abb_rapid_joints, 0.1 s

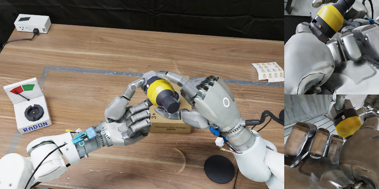R joints -57 -28 -17 -107 -59 43 -37, 412 43 347, 38 91 -15, -35 -1 -94, 77, tips -52 -124 234, -50 -214 234, -13 -144 130, 6 -146 130, 25 -150 123. L joints 71 23 -7 -118 -119 55 9, 437 68 337, 30 -54 79, 18 -78 -60, 48, tips -40 135 237, -40 193 237, -12 143 138, 9 144 134, 28 149 125. Camera 25 52 849, 60 6 -80, 9 -100 0
T_ROB_R: MoveAbsJ [-56.8,-28.1,-17.3,-106.7,-58.6,42.8,-37.3], vmax, fine, tool0;
T_ROB_R: g_MoveTo 77.1;
T_ROB_R: Set_thumb [-51.8,-123.6,233.6];
T_ROB_R: Set_index [-49.6,-214.2,233.9];
T_ROB_R: Set_middle [-13.3,-144.1,130.4];
T_ROB_R: Set_ring [6.0,-145.6,130.0];
T_ROB_R: Set_little [24.7,-150.3,122.6];
T_ROB_L: MoveAbsJ [70.8,23.2,-6.8,-118.0,-119.1,55.0,9.2], vmax, fine, tool0;
T_ROB_L: g_MoveTo 47.9;
T_ROB_L: Set_thumb [-40.0,135.3,237.2];
T_ROB_L: Set_index [-40.4,193.2,237.0];
T_ROB_L: Set_middle [-12.2,143.3,138.2];
T_ROB_L: Set_ring [8.7,144.2,133.9];
T_ROB_L: Set_little [28.5,149.2,125.0];

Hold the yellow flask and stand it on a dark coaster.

T_ROB_R: g_MoveTo 38.8;
T_ROB_R: Set_thumb [-46.9,-134.4,233.7];
T_ROB_R: Set_index [-44.8,-199.3,235.2];
T_ROB_L: MoveAbsJ [70.8,23.2,-6.8,-117.9,-119.1,54.9,9.2], vmax, fine, tool0;
T_ROB_L: g_MoveTo 0.3;
T_ROB_L: Set_thumb [-40.2,134.9,237.2];
T_ROB_L: Set_index [-40.3,192.8,237.0];
